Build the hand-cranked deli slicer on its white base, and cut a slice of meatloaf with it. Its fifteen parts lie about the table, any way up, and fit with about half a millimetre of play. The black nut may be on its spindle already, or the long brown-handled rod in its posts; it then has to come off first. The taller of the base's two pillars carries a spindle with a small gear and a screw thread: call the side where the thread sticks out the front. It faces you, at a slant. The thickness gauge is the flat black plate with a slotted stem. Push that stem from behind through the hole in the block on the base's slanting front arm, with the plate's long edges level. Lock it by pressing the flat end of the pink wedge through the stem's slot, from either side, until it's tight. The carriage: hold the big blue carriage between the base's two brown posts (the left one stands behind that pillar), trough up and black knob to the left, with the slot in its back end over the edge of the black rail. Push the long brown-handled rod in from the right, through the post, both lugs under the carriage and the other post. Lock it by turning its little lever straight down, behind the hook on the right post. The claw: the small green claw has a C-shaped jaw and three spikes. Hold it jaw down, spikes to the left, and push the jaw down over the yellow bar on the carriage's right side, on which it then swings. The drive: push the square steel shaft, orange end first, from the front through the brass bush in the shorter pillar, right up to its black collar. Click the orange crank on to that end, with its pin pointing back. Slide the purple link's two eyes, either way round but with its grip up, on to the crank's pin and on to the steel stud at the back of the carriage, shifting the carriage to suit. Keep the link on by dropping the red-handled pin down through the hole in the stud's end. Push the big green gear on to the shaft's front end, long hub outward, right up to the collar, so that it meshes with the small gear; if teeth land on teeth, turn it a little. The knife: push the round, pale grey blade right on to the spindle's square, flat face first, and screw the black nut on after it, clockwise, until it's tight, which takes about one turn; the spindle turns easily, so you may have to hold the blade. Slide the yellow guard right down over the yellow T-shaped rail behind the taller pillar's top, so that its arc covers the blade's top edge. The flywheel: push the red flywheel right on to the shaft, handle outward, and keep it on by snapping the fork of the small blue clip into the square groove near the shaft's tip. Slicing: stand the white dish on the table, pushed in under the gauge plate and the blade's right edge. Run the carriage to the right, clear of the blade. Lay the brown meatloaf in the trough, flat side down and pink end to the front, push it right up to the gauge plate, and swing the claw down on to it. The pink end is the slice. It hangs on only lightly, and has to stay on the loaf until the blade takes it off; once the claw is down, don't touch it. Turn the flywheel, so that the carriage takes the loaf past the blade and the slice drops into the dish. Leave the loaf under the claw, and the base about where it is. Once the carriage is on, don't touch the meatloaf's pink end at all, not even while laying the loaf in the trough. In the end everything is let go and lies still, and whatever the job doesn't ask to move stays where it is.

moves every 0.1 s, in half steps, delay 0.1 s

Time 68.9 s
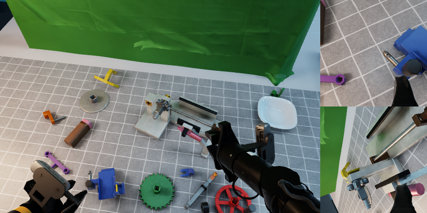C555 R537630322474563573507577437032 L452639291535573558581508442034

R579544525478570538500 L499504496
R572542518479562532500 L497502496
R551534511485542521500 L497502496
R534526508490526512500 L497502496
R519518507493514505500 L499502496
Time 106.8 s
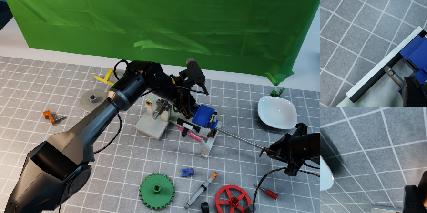C555 R580648319467590527454510412016 L527636352558579518530499405018

R482498513
R480498516
R481496518
R479498518
R477498518
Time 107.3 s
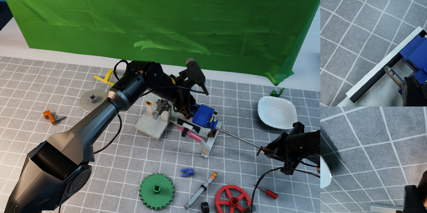C555 R578648320467591527454509412016 L527636352558579518530500404018

R475500519
R473500519
R475500519
R477500518
R477500518
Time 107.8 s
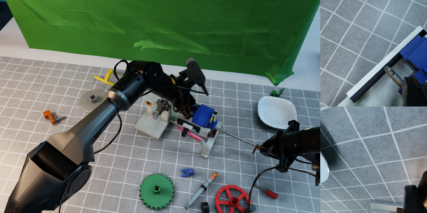C555 R575648321467591527453509412016 L527636352558579518529500404018

R475500519
R477500518
R475500519
R475500519
R475500519
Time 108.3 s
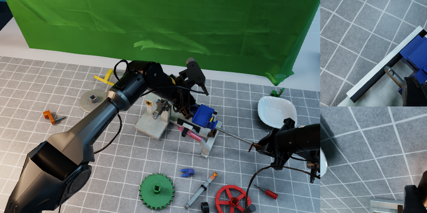C555 R573648322467591527453509412016 L527636352558579518529500404018

R475500519
R473500519
R473500519
R471502519
R469502520
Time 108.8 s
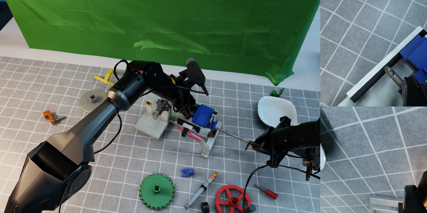C555 R571648324468591526454509412016 L527636352558580518529500404018

R467502520
R467502520
R469502520
R469502520
R469500520
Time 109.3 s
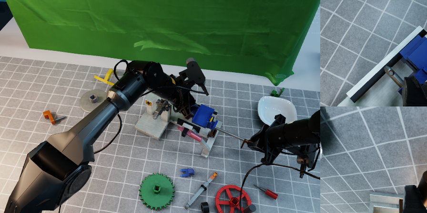C555 R568648325468591526454509412016 L527636352558580518529500404018

R465502522
R500500500500500500490
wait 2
R496500503
R491500506
R485500509
R483500509
R478500512
R474500515
R471500517
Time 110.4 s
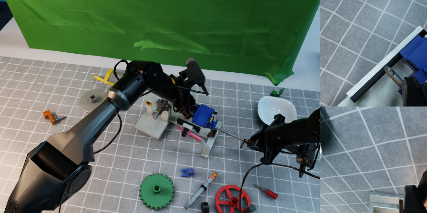C555 R568648325468591526453509412016 L527636352558580518529500404018

R467500518
R500500500500500500490
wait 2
R496500503
R473494509504502511490
R454488516508504521490
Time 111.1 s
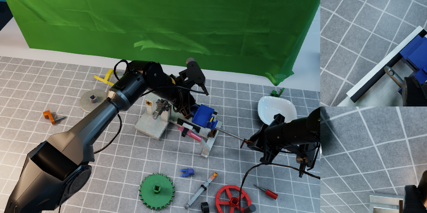C555 R568648325469591526453508412016 L527636352558580518530500404018

R450486517508504523490
R457484520507502517490
R463482519506502513490
R466484512504502511490 L506500497
R467486510504502510490 L506500497
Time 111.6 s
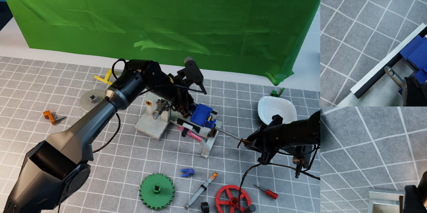C555 R566648326464589527452508412016 L526636353558580518530500405018

R467484508504502510490 L508500497
R467482508504502510490 L508500497
R467480510504502510490 L508500497
R470480511504502510490 L508500497
R470480511502502510490 L508500497
R470482511501502508490 L508500497
R479486508501502504490 L508500497
R487490506500502502490 L508500497
R490492504500500500490 L508500497
R494494503500500498490 L508500497
R498496502499500496490 L508500497
R504498499499500494490 L508500497
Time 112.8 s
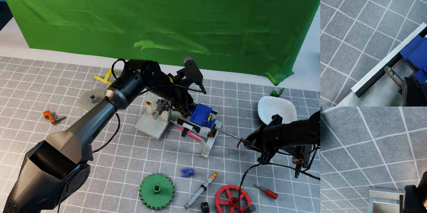C555 R566648326464589528453508412016 L526636353557580518530500405018

R508500499499500492490 L508500497
R508502499499500492490 L508500497
R506502499499500494490 L508500497
R506502501 L508500497
R506502501 L508500497
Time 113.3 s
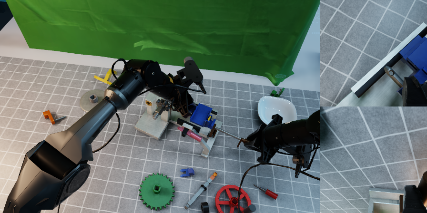C555 R566648326465589528453509412016 L526636353557580518530500405018

R506502501 L508500497
R506502499 L508500497
R506502499 L508500497
R506502499 L508500497
R506502499 L508500497
R500502502 L508500497
R495502505500500498490 L508500497
R489500506 L508500497
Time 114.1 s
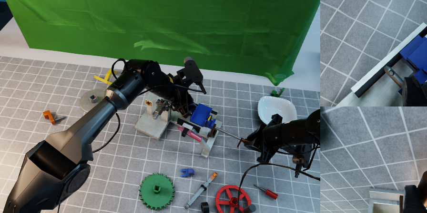C555 R566648326466590527453509412016 L526636353557580518530500405018

R485500509500498502490 L508500497
R483500509 L508500497
R480500512 L508500497
R474500513 L508500497
R472500515 L508500497
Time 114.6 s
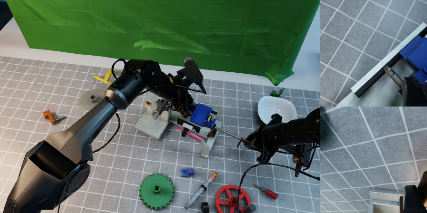C555 R566648326467590527453509412016 L526636353557580518530500405018

R467500518 L508500497
R463500519 L508500497
R461500521 L508500497
R500500500500500500490 L508500497
L508500497
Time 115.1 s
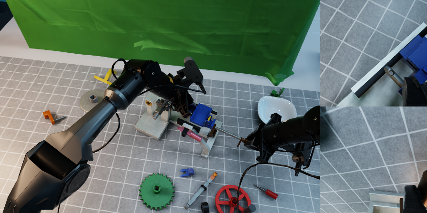C555 R566648326469591526453509412016 L526636353557580518530500405018

R496500503 L508500497
R494500503 L508500497
R489500506 L508500497
R483500509 L508500497
R481500509 L508500497
R478498512 L508500497
R472498515 L508500497
R469498518 L508500497
R465498520 L508500497
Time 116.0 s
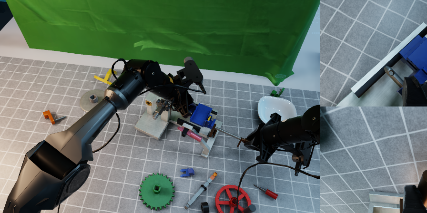C555 R566648326470592525453509412016 L526636353557580518530500405018

R461498521503500506490 L508500497
R459500523505500505490 L508500497
R454498526505500507490 L508500497
R450498527505500507490 L508500497
R448498527505498507490 L508500497
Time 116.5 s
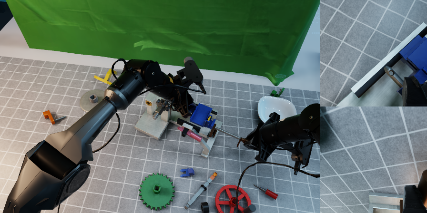C555 R564648327471592524453509412016 L526636353557580518530500405018

R450498527505500507490 L508500497
R455498524505500507490 L508500497
R455496524505500507490 L508500497
R453496524505500507490 L508500497
R452496525505500507490 L508500497
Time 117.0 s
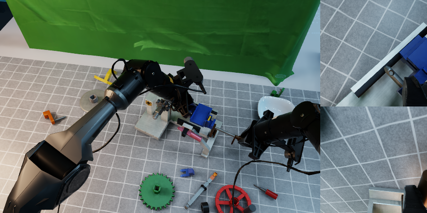C555 R561648329471592525453509412016 L526636353557580518531499405018

R455496524505500507490 L508500497
R453496524505500507490 L508500497
R453496524506500509490 L508500497
R453496524506500509490 L508500497
R453496524506500509490 L508500497
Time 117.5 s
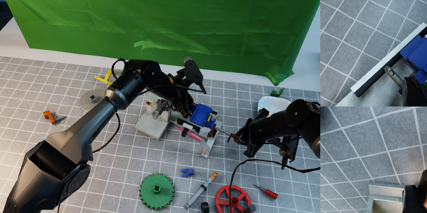C555 R559648330471592525454509412016 L526636353557580518531499405018

R450496527506500509490 L508500497
R448496527506500509490 L508500497
R446496526506500509490 L508500497
R500500500500500500490 L508500497
R500500500 L508500497
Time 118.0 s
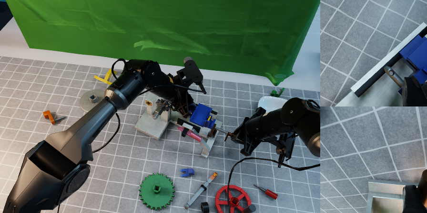C555 R557648331470592524454508412016 L525636353557580518531499405018

R496500503 L508500497
R494500503 L508500497
R491500506 L508500497
R486498511 L508500497
R482498511503502504490 L508500497
R478498514503502506490 L508500497
R473500517503502506490 L508500497
R471498517503502508490 L508500497
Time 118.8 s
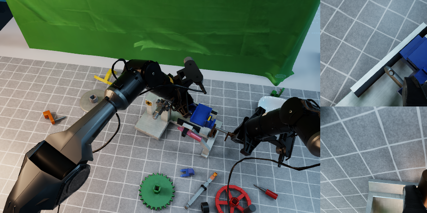C555 R557648331471593524454509412016 L526636353557580518531499405018

R467498520503502508490 L508500497
R461500523505502507490 L508500497
R459498523505502507490 L508500497
R455500524506500509490 L508500497
R452500525506500509490 L508500497
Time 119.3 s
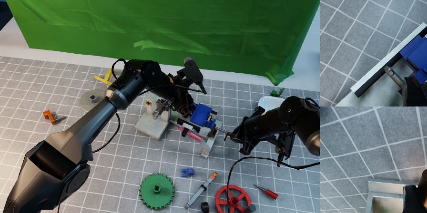C555 R556648331471593524454508412016 L526636353557580518531500405018

R452498525506500509490 L508500497
R448498527506500509490 L508500497
R448498527506500509490 L508500497
R452498525508502509490 L506500497
R452498525508502511490 L506500497
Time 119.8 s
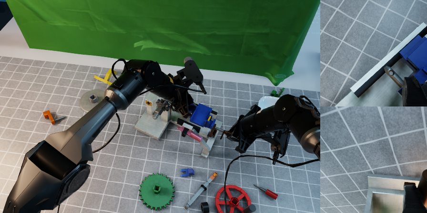C555 R554648333471593524454508412016 L526636353557580518531499405018

R450498525508502511490 L506500497
R452498525506502511490 L506500497
R452496525506502511490 L506500497
R453498522506500511490 L508500497
R455498522508502511490 L508500497
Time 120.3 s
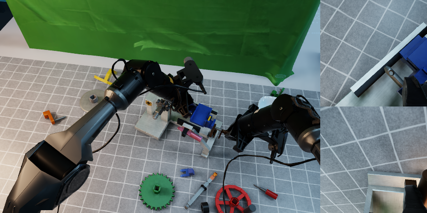C555 R553648333470592524454508412016 L526636353557580518531499405018

R455496522508502511490 L508500497
R455496522508502509490 L506500497
R457498522508502509490 L506500497
R457498522506502511490 L506500499
R457498522506502511490 L508500497
R465498518506502509490 L508500497
R470498515505502507490 L508500497
R476498514503502508490 L506500497
R480498512503502506490 L506500497
R482498511503502506490 L508500497
R476498514505502507490 L508500497
R469498518506502509490 L506500497
R469498518506502509490 L508500497
R465498518506502509490 L506500497
R459498519506502511490 L506500499
R459498521506502511490 L508500497
R459498519506502511490 L506500497
R459498519506502511490 L506500497
R459498519506502509490 L508500497
R459498519506502509490 L506500499
R459498519506502511490 L508500497
R461498519506502511490 L506500497
R461498519506500509490 L506500497
R461498519506500509490 L506500499
R456486518510504521490 L506500499
R450474515513508530490 L506500497
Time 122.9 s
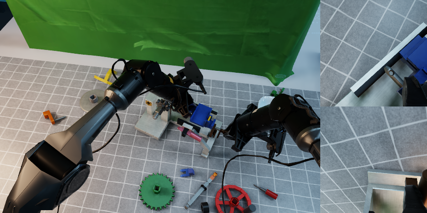C555 R552648334470592524454509412016 L526636353557580518531499405018

R452476516513506526490 L508500497
R455478520510506523490 L508500497
R454480518507506519490 L508500497
R456482514507506517490 L508500497
R454480514507506515490 L508502497
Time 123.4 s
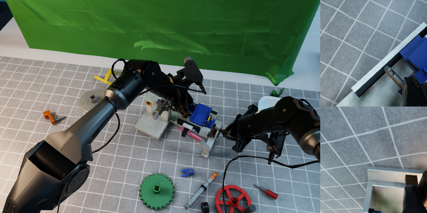C555 R552648334466590527453508412016 L525636353557580518530500405018

R453478512507506515490 L508500497
R454476514507506515490 L508500497
R456474516505506517490 L508500497
R456478516505506517490 L508500497
R456478518507506515490 L508500497
R466482514506506511490 L508500497
R472486513504504510490 L508500497
R477490510503504508490 L508500497
R481490509503504506490 L508500497
R485494507503502504490 L508500497
R489496506502502502490 L508500497
R495498505500502500490 L506500497
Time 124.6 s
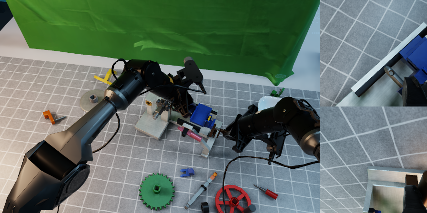C555 R552648334466590527453509412016 L526636353557580518531500405018

R495500505 L506500497
R493498505 L504500497
R493500505 L504500497
R491500506 L504500497
R493500505 L504500497
R493500505 L504500499
R493500505 L504500499
R490500504 L504500497
R493500505 L504500497
R493500505 L504500499
R493500505 L504500499
R493498505 L504500497
R492500503 L504500497
R492500503 L504500497
R493500505 L504500497
R493500505 L504500497
R493500505
R492500503
R492498503
R494500503
R494500503
R494500503
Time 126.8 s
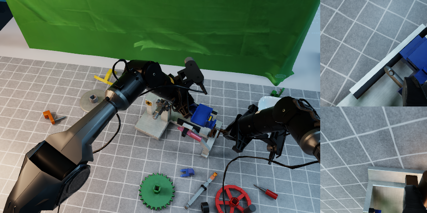C555 R552648334467590527453509412016 L526636352558580518531500405018

R494500503
R495500505
R494500503 L494500503
R494500503 L494500503
R491500508 L494500503
R486498511 L494500503
R486498511 L494500503
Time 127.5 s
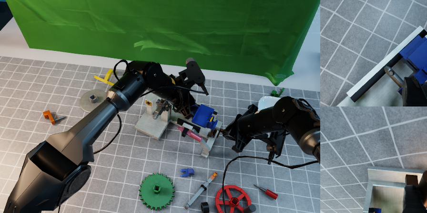C555 R551648334467590527453509412016 L527636352558579518530500405018

R484498511 L494500503
R484498511 L496500503
R486498511 L496500503
R484498511 L494500503
R482498511 L496500503
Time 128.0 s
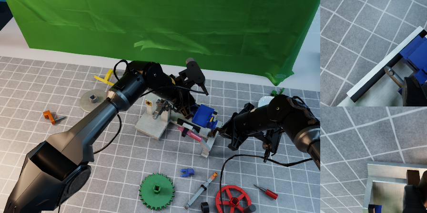C555 R549648335467590527453509412016 L527636352558579518530500405018

R484498511 L496500503
R486498511 L494500503
R485498509 L496500503
R487500508 L496500503
R487500508 L494500503
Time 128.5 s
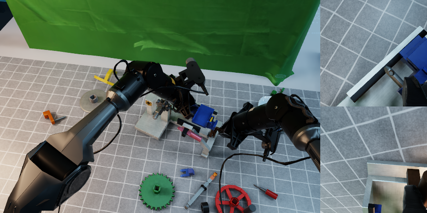C555 R549648336467591526453508412016 L527636352558579518530500405018

R487498508 L496500503
R487498508 L496500503
R487500508 L494500503
R487500508 L496500503
R487498508 L496500503
R487500508 L496500503
R487500508 L496500503
R487498508 L496500503
R489498508512502498507 L496500503
R492498510521502492500 L494500503
R493498509534502486500 L494500503
R493498509543502480500 L496500503
R494498511551502477500 L496500503
R494496511554502474500 L496500503
